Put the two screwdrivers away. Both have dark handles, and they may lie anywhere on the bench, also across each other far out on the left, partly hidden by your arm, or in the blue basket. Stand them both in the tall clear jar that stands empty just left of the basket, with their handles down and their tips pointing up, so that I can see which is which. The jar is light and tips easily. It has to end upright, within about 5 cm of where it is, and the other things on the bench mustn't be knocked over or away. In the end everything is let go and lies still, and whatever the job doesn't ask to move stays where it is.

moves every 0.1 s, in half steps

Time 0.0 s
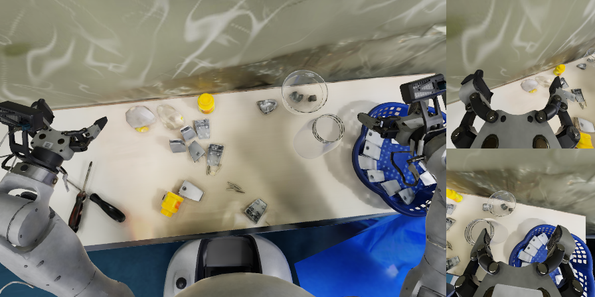C577 R590650312476558578595498531121e611663203 L418642308523524594597501476121e433674192

R516496497 L492500498498502504493
R532494495 L484500497496504506493
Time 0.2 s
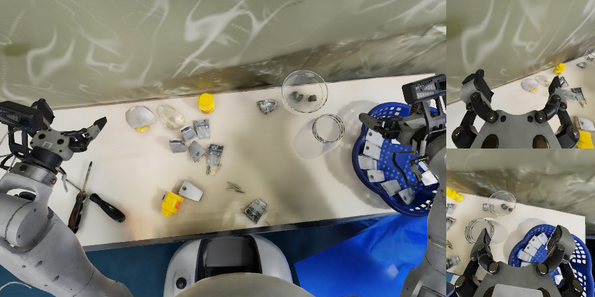C577 R592650311475557578595498531121e612663202 L417642307524526594597502475117e431673192

R560490493e541466472 L470502497490506510483
R577488489e552456464 L466504497485508513486
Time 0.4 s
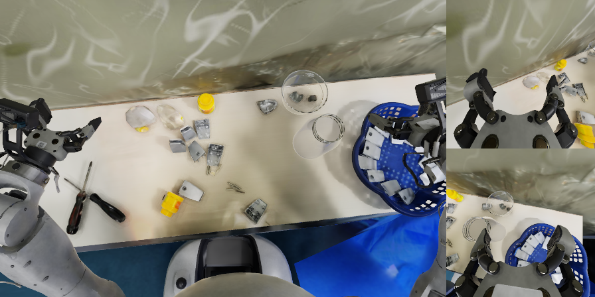C577 R597648311474557578595499532121e616660200 L415643307526531592596505472106e426672194

R579490489 L468504499481508515479
R564492491 L474508501477508513486e408462502
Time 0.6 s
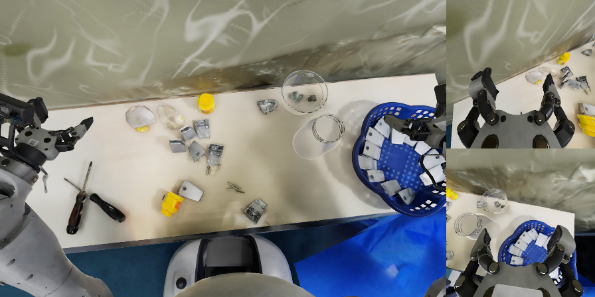C577 R604647310475557578595498531121e619657198 L412643307527538588595507468093e418669195

R542494494e529468477 L482512503475506513479e402452498
R530496497e533462473 L486522503471504515486
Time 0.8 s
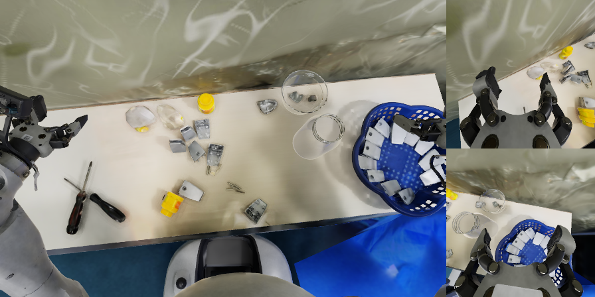C577 R607646309475557579595499531121e621655196 L410644307526545585594508467084e410666195

R518502497 L494530506469502515479
R508502498 L498530510469502517486e425440517
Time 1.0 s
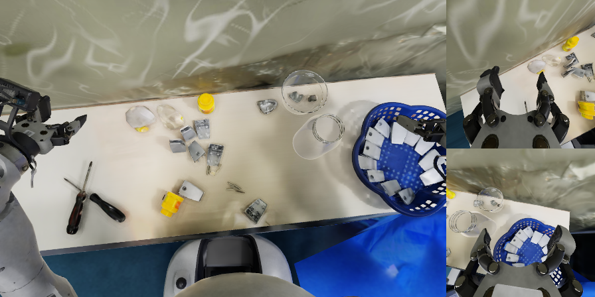C577 R609646309476558578595498531121e623653195 L409647307524556579593509465072e405662197

L504544504463498518479e419430512
Re517478485 L504558498459496522485
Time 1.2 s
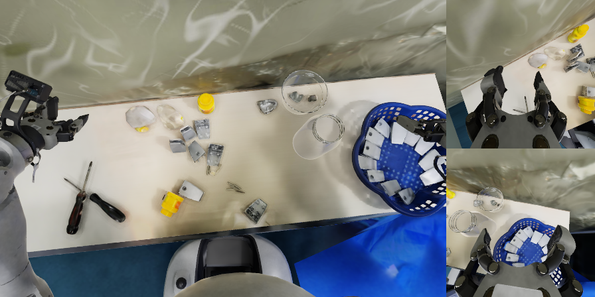C577 R609646309476557578595498531121e624652194 L410653308518570569593510465055e395653199

Re521474483 L501572470455494516479
R504504498 L492580444452490510486e440428489
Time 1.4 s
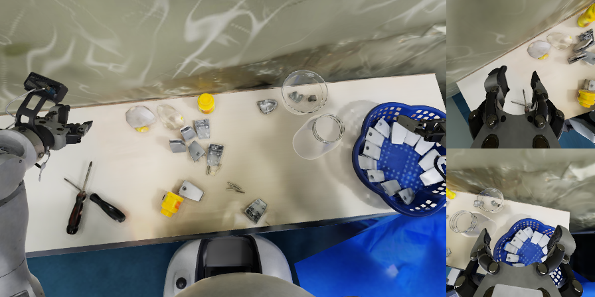C577 R609646309476557578595498531121e625650193 L410659305514579560594509466046e393650201

L472578417454486502489e432416455
L448574398456486498495
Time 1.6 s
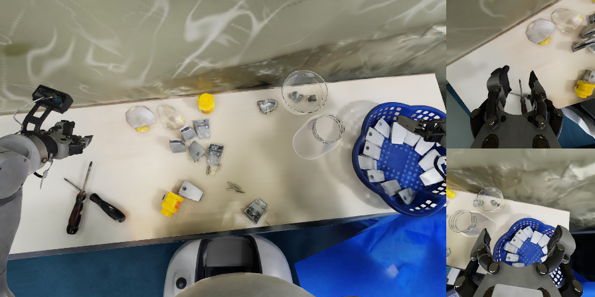C577 R609646309476558578595498531121e626649193 L407668295511589543595502470036e384640196

L448572400454484500500
Re510484490 L450572408452484504500e457408476
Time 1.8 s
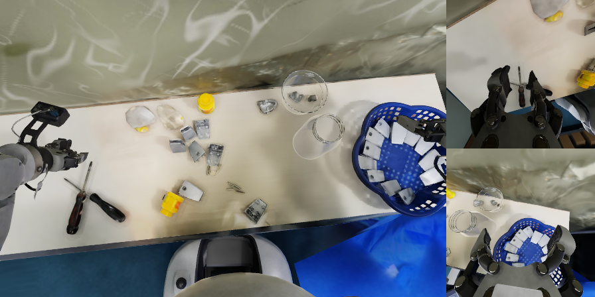C577 R609646309476558578595498531121e626649193 L403674287510594533597498475035e381635192

Re511482488 L471562439458492510500e465412512
R502504498 L487550467463496514500
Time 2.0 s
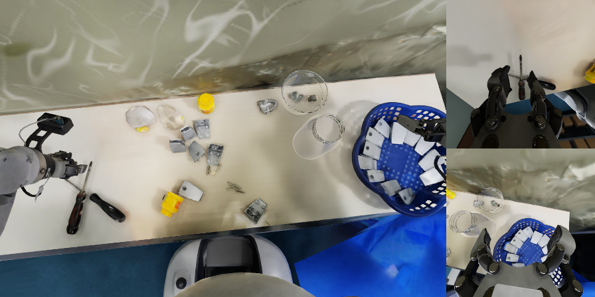C577 R609646309476558578595498531121e627647191 L400682279505599514598498479035e377625194

L500528490477498511500
L502514500488500507500
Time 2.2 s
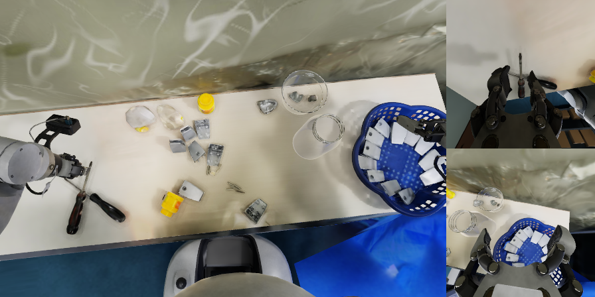C577 R610646309476558578595498531121e627647191 L400685278502600508598499480035e377622197

L502506502494500504500
hold
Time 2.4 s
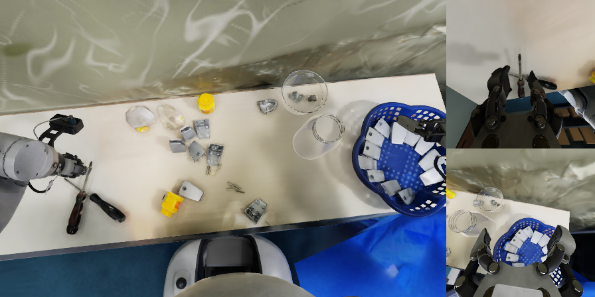C577 R610646309476558578595498531121e627647191 L401685278501600506598500480035e377621199

hold
hold
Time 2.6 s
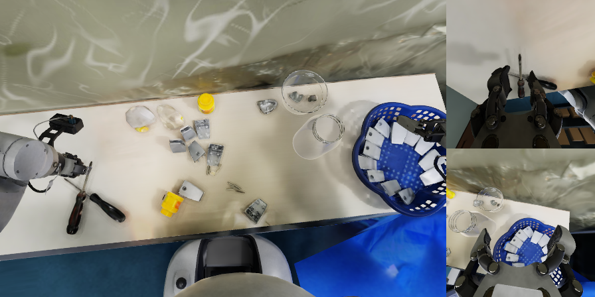C577 R610646309476558578595498531121e627647191 L401685279501600505598500480035e377621200

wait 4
L502522504502500500494
L504546510502500500494
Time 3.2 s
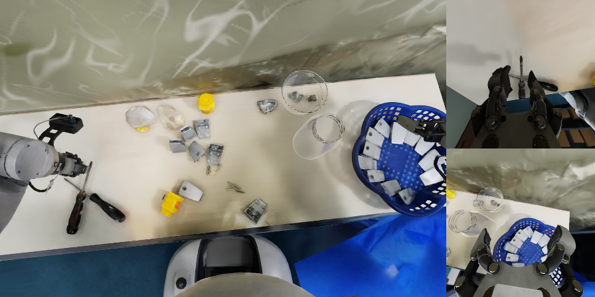C577 R610646309476558578595498531121e627647191 L400688280500600507598501480031e377622200

L508560508500498498490
L508556508500498498493e504506510
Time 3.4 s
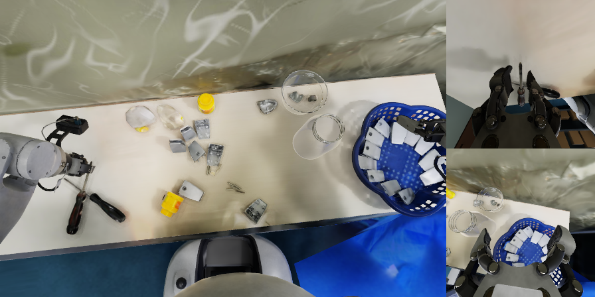C577 R610646309476558578595498531121e627647191 L401694280501600507598500481026e378624201

L506536504e498488508
L500512502500500500476
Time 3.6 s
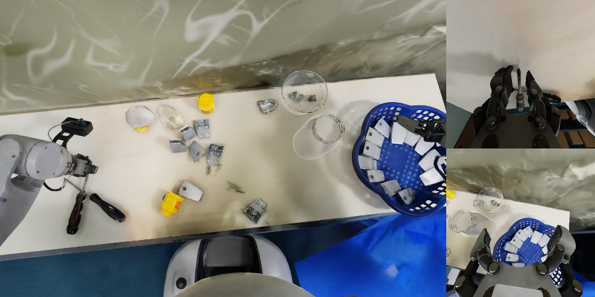C577 R610646309476558578595498531121e627647191 L401697281501600506598500481018e378623202

L500500504502500500476
L500500502502500500489
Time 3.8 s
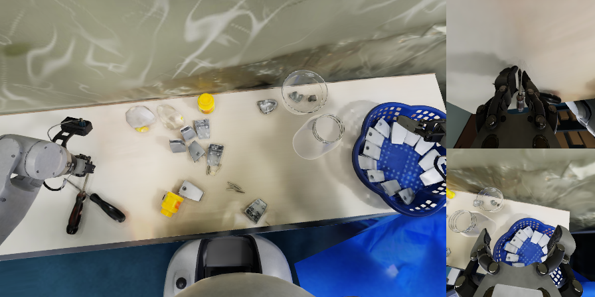C577 R610646309476558578595498531121e627647191 L401697281501600507598500481007e377623202

L500500502502502500494
L502500500500502500494
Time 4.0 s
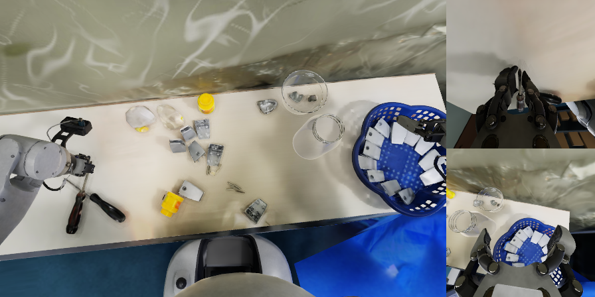C577 R610646309476558578595498531121e627647191 L401697281501600507598500481007e377622202

L502500500500500500494
L502466500
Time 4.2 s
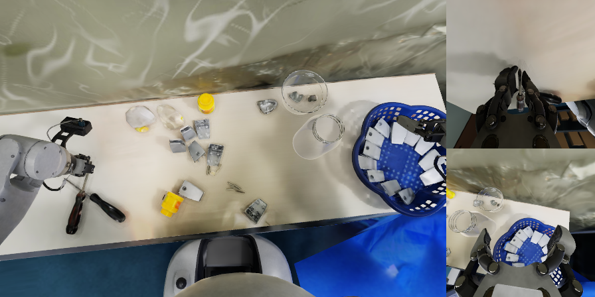C577 R610646309476558578595498531121e627647191 L401696280501600506598500481007e377622201

L502430500
L500444508
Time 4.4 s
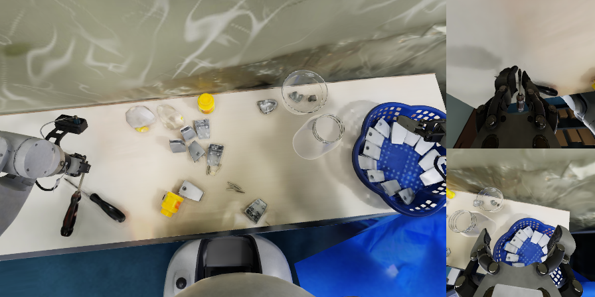C577 R610646309476558578595498531121e627647191 L401689280501600506598500482007e377620201

L502480508
hold
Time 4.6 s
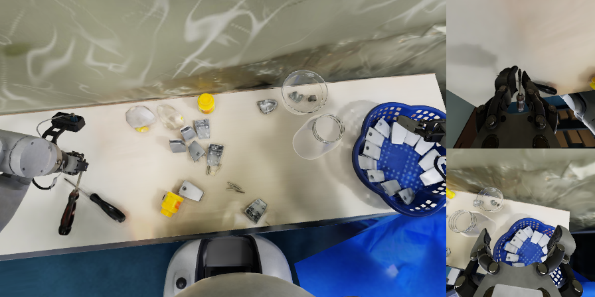C577 R610646309476558578595498531121e627647191 L401688281501600507598500482007e377619201

hold
L512480507504506496494
L520458511510508494494
